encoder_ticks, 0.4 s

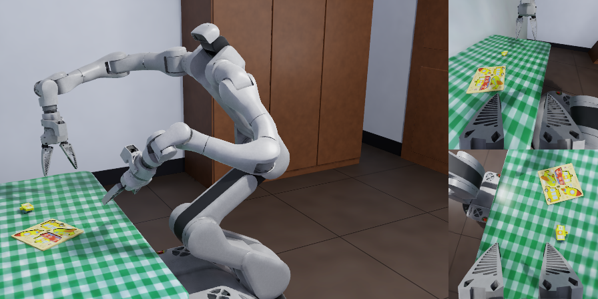R joints 35 -59 -95 -83 10 -7 78, 542 -288 126, -5 17 -99, 97 26 0, 119. L joints 62 53 -3 -137 -18 52 -56, 404 100 132, 26 -65 -71, -93 -37 0, 119. Base. Camera 818 1779 839, -42 -86 -30, -90 44 0
2441,1381,965,1108,2160,1965,2939,119,2752,2648,2014,494,1845,2641,1411,119,0,0,2048

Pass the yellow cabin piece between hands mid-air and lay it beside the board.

2441,1381,965,1108,2160,1965,2939,119,2752,2648,2014,494,1845,2641,1411,119,20,4,2048
